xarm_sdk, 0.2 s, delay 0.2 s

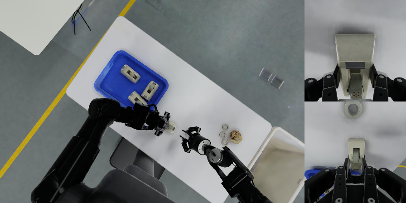R 281 -69 128, -6 42 -91, -99 -13 0, 29. L 265 23 29, 4 -34 -94, 99 13 -1, 49. Camera 306 148 1003, 3 2 -100, 56 -83 0
right.set_servo_cartesian([280.8, -69.4, 128.0, -179.9, 25.1, -82.2])
right.set_gripper_position(283)
left.set_servo_cartesian([264.8, 23.3, 29.1, -179.7, 20.3, 97.7])
left.set_gripper_position(481)

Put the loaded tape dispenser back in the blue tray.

right.set_servo_cartesian([280.9, -69.4, 127.9, -179.9, 25.1, -82.3])
right.set_gripper_position(287)
left.set_servo_cartesian([268.0, 29.5, 61.0, -179.6, 20.1, 100.0])
left.set_gripper_position(67)
